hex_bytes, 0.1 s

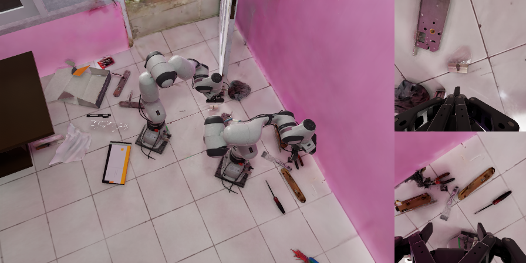R 579 1900 810, 0 100 -1, -19 -1 -98, 89. L 130 2095 1310, 0 98 19, -100 0 -1, 0. Camera 2214, 1 90 45, 100 -1 0

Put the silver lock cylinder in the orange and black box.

80080080080080080000080C7FB8238008008008D3
